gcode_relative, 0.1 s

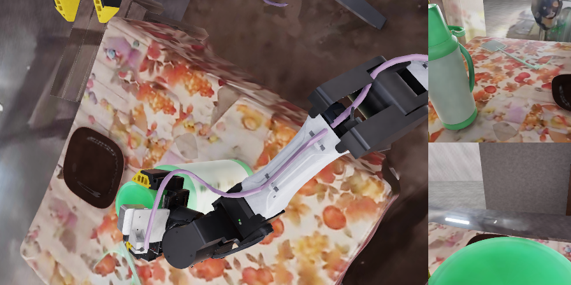R -513 88 163, -35 94 6, 94 35 -4, 92. L -280 391 148, -92 -37 -12, -38 93 -1, 94. Camera -107 -298 711, -33 46 -83, 43 -71 -56

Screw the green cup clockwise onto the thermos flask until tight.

T1 G91 G1 X-1.6 Y-1.5 Z7.8 A0.4 B0.9 C0.9 S86.2
T2 G91 G1 X0.0 Y0.0 Z0.0 A0.0 B0.0 C0.0 S94.4
